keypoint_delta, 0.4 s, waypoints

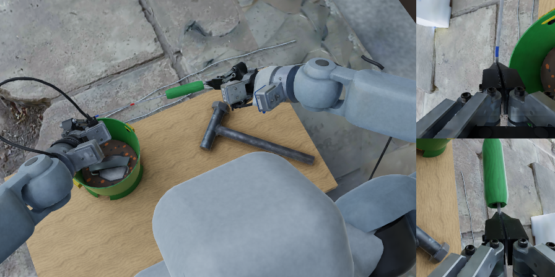R 1 1082 566, -73 60 34, -23 -68 70, 3. L -274 1106 481, 7 68 73, 39 65 -65, 2. Camera 1481, 0 93 37, 100 0 0

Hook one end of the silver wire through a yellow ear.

R502510483497488518503494513 L506512495499484517494492507
